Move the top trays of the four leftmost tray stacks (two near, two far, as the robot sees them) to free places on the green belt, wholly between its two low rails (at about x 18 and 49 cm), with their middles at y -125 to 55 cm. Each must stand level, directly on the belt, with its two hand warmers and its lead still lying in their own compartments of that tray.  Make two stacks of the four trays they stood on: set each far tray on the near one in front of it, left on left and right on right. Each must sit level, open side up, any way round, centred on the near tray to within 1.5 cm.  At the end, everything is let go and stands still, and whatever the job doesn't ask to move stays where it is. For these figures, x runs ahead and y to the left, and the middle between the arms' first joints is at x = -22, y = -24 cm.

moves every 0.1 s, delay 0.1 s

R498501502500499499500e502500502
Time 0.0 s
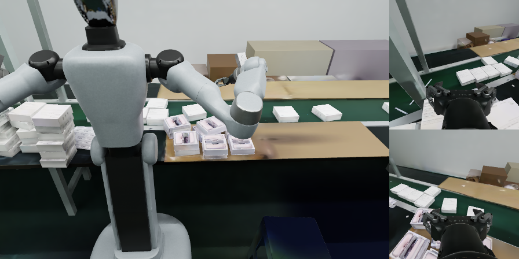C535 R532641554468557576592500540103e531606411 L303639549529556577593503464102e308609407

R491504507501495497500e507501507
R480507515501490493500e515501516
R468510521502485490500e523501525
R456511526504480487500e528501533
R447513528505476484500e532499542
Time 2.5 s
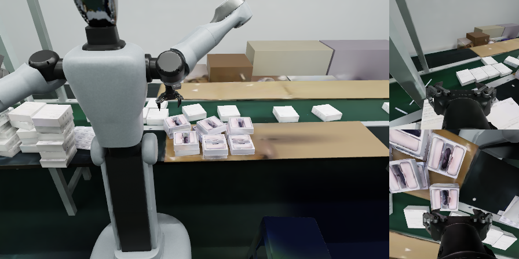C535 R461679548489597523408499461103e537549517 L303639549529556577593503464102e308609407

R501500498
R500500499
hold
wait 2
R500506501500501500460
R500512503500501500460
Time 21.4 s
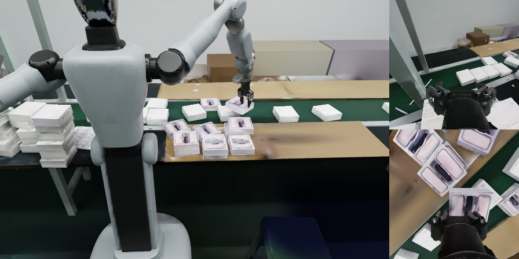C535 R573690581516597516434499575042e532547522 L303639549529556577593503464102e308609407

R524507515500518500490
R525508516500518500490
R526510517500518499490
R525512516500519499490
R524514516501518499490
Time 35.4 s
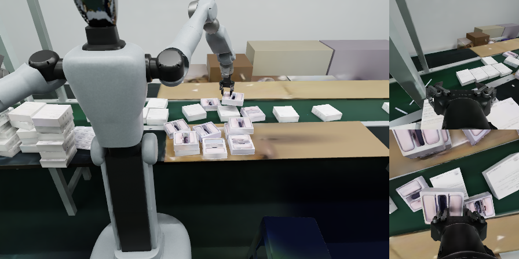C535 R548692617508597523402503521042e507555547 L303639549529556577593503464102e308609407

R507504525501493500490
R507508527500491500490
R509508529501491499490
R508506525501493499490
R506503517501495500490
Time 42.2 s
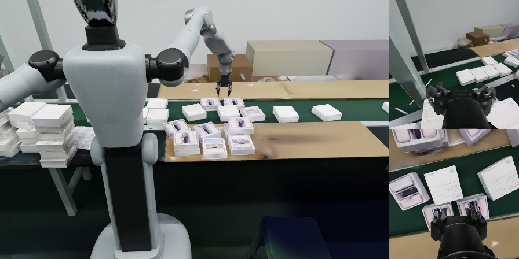C535 R540695615500599513402497521058e503559550 L303639549529556577593503464102e308609407

R452518445490505505500e507480489
R439515436488504506500e508478487
R429510428487502506500e508477485
R423503419486499506500e509476483
R421495414485496506500e509476482
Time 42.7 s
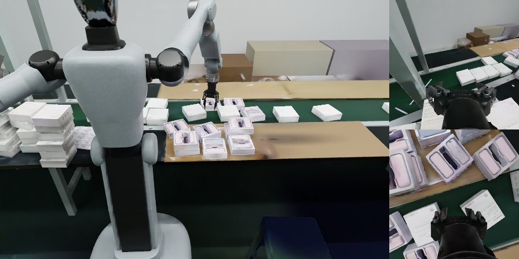C535 R511701583493599492404495527058e507549544 L303639549529556577593503464102e308609407

R423486411485493504500e509477481
R430478409486490503500e509478480
R439472410487488502500e509480480
R452470414488487501500e509482481
R464469422490486500500e508485483
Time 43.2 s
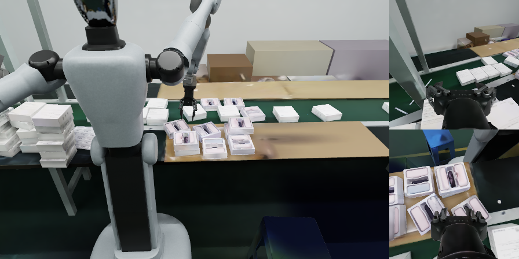C535 R480691539493594467401497513058e510539535 L303639549529556577593503464102e308609407

R476471433492486499500e507487484
R485475446494487499500e505490487
R492482460496490499500e504492490
R496489476498494499500e503495493
R498495490e502498497
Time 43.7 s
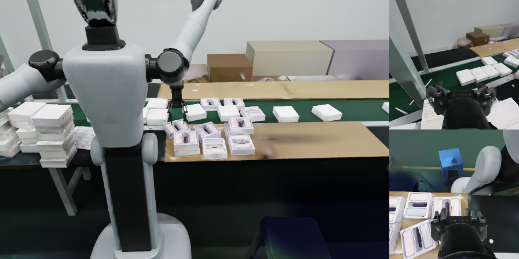C535 R473680515502590457400500494058e513535530 L303639549529556577593503464102e308609407

R499499499
hold
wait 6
R500512500
R500525500
R499533498
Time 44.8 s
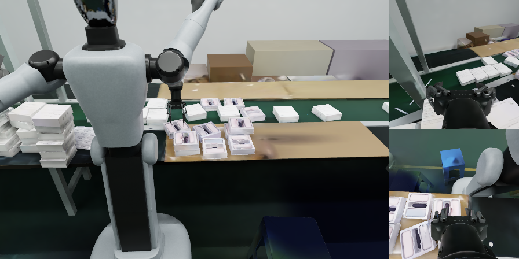C535 R473684514503591458400500493058e513538532 L303639549529556577593503464102e308609407

R499532499
R500527499
R500522500
R499515500
R499512500
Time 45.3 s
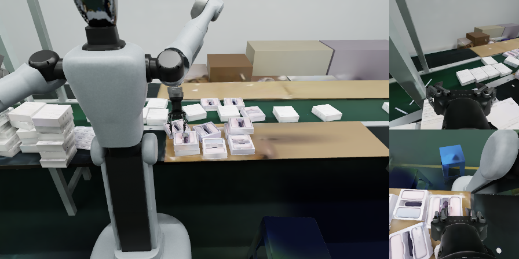C535 R473696514503590457400500494058e512549541 L303639549529556577593503464102e308609407

R499511501
R499510501
R499508501
R500507501
R500506501
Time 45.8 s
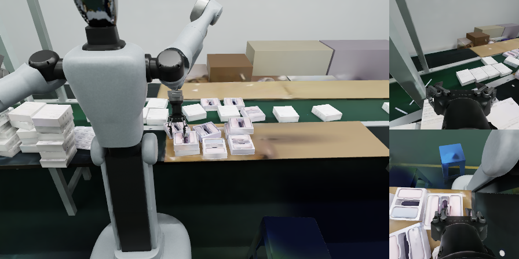C535 R473701514503590457400500493058e512553543 L303639549529556577593503464102e308609407

R499506501
R499506501
R499506501
R500504501
R499502501
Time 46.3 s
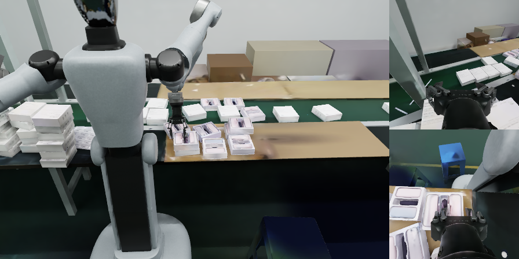C535 R473703514503590457400500493058e511555545 L303639549529556577593503464102e308609407

hold
hold
hold
R500500500500500501460
R500500500500500501460
R500499499500500500460
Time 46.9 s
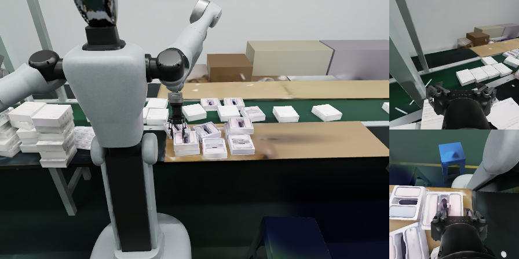C535 R473703514502590457400499493040e512554544 L303639549529556577593503464102e308609407

R501499500500500500462
R501489500500500500461
R501478500500500500460
R500468507500506500490
R500464514500511500490
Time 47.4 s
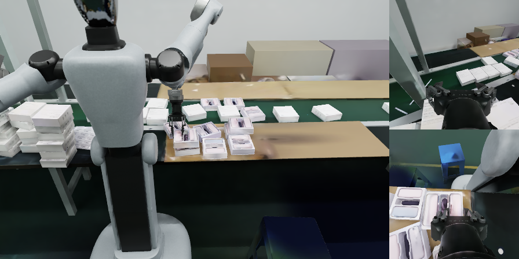C535 R472696515501590457400499497042e513550541 L303639549529556577593503464102e308609407

R502475523501516500490
R502487527501518500490
R503496529500520500490
R502499530501520500490
R503500530501519499490
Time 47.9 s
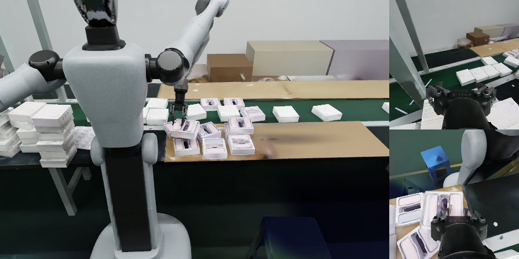C535 R472689528486590459404499529042e518543533 L303639549529556577593503464102e308609407

R503500529501519499490
R503501530501520500490e513506494
R504501529500520500490e516507494
R503501529500520500490
R502501528501520500490
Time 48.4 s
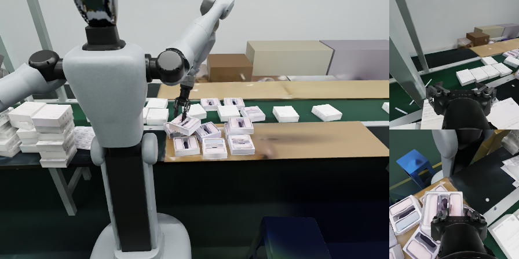C535 R472689542473590466421499561042e522544531 L303639549529556577593503464102e308609407

R503500528501519500490
R503500528500519500490
R503500529500520499490
R503501528500520500490
R503501527500519500490e510507496
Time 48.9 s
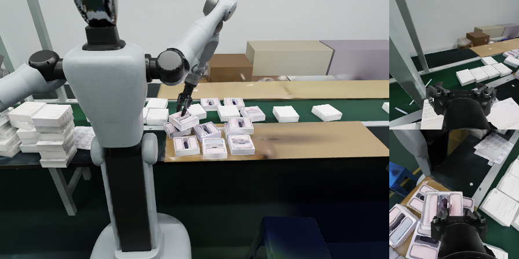C535 R473688557463590478447498585042e525546529 L303639549529556577593503464102e308609407

R504501527500519500490
R501500527501519500490
R500500528501519500490
R500499528500520501490
R501499529500520501490
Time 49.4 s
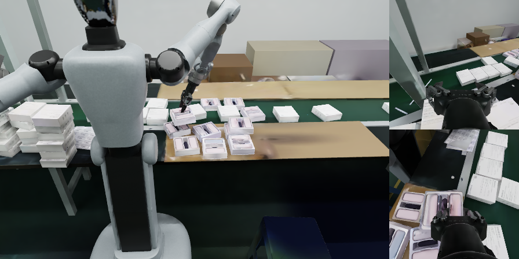C535 R474689571457590492480499598042e528548528 L303639549529556577593503464102e308609407

R501500529501519500490
R500500528501519500490
R500500527501519501490
R500500528501519501490
R500499528500519501490
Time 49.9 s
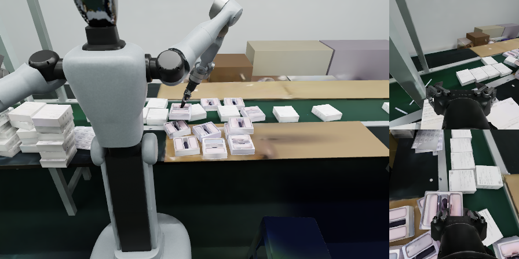C535 R476689585457590508515498599042e530551528 L303639549529556577593503464102e308609407

R500499528500519501490
R501499529501519500490
R500499528501519500490
R499499528500519501490
R500499527500519501490
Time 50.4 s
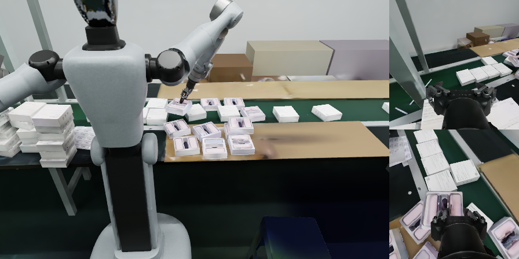C535 R477689599462590522549499587042e531553529 L303639549529556577593503464102e308609407

R501499528501519501490
R500499528501519501490
R500500528500519500490
R499500528500519500490
R498501529501519501490
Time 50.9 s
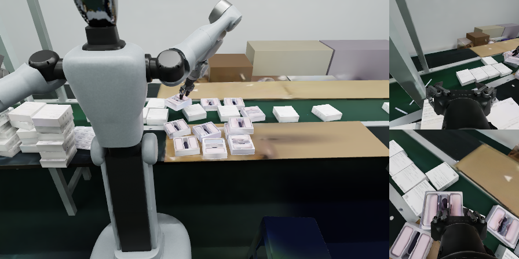C535 R479689613472590534577499564042e530557532 L303639549529556577593503464102e308609407

R499502528501519501490
R500504527500518500490
R499505528500518500490
R499507529501519500490
R500508527501518500490
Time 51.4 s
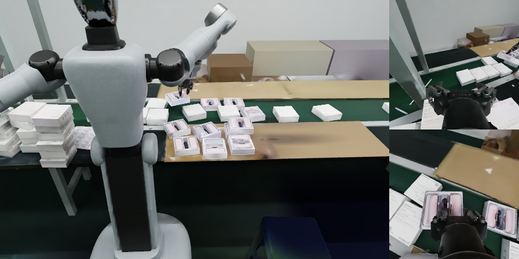C535 R480692626485590542594500533042e525561538 L303639549529556577593503464102e308609407

R499505518501511500490
R499504516501508500490
R500504516501509500490
R499504516501509500490
R499503514501508500490
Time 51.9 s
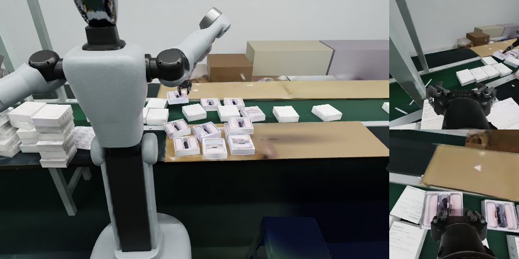C535 R481696633494590544599500515042e521566543 L303639549529556577593503464102e308609407

R499501510501505500490
R499501509501504500490
R500501508501504500490
R499501508501503500490
R499500507501503500490
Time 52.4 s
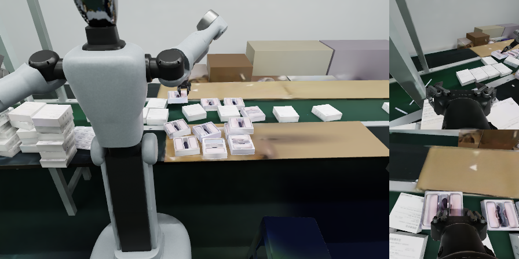C535 R481697636497589545600499508042e518568546 L303639549529556577593503464102e308609407

R500500508501504500490
R499500507501504500490
R499500506
R499499504
R500498503
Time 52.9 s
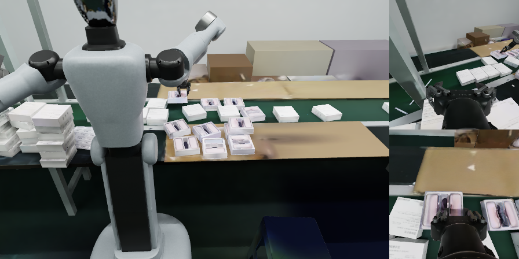C535 R481698638500589545600499503042e517570547 L303639549529556577593503464102e308609407

R500498503
R499498503
R499498502
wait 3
R502504503500501500490
R504508505500502500490
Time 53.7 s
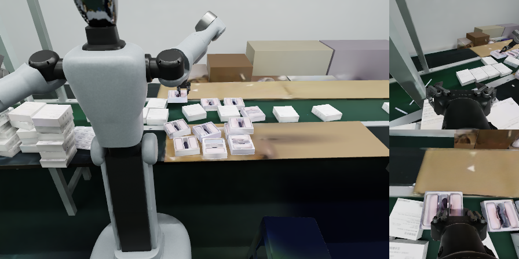C535 R481698639500589546600499502042e516571548 L303639549529556577593503464102e308609407

R503514504
R501517502
R498519496
R498517494e503513501
R497514492e504512500
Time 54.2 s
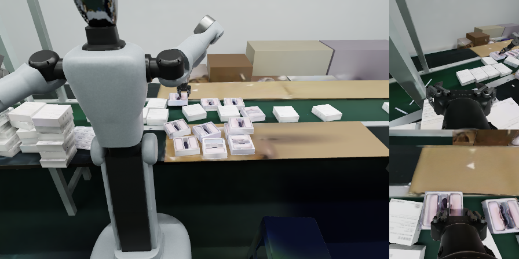C535 R482705639500589546600499501042e515575549 L303639549529556577593503464102e308609407

R498508495
R499507497
R500508499
R501509499
R500507500
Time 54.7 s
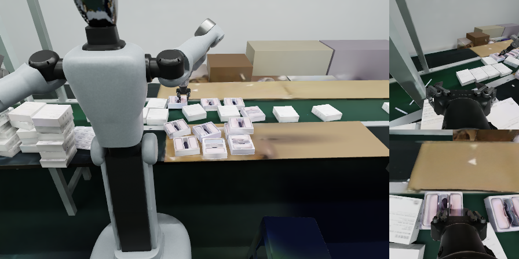C535 R481709637500589546600499501042e516578550 L303639549529556577593503464102e308609407

R501506500
R500506500
R500506500
R500506500
R501504500
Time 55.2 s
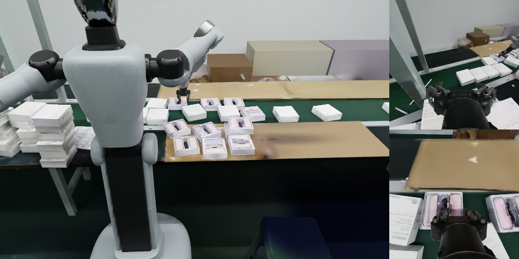C535 R481711638500589546600499501042e515580550 L303639549529556577593503464102e308609407

R501502500
hold
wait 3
R500500500499500500517
R500500500499500500517
R500499500500500500515
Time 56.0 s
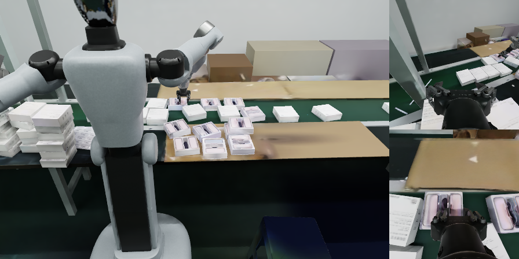C535 R481712638500589545600499501053e515580550 L303639549529556577593503464102e308609407

R500499498500500500506
R500486498
R501473499
R505469493
R508473485500498499500
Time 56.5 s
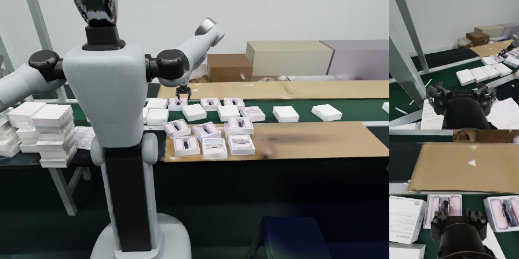C535 R481703638500589546600499501058e517576548 L303639549529556577593503464102e308609407

R506487486
R502496493
R501501497
R502501498
R502501498
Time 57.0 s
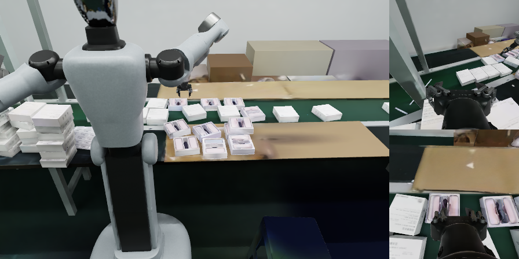C535 R483700634500589546600499503058e520571545 L303639549529556577593503464102e308609407

R502501498
hold
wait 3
R502500497500499500500e501498499
R510500489499495498500e502490496
R521500477497490495500e503480492
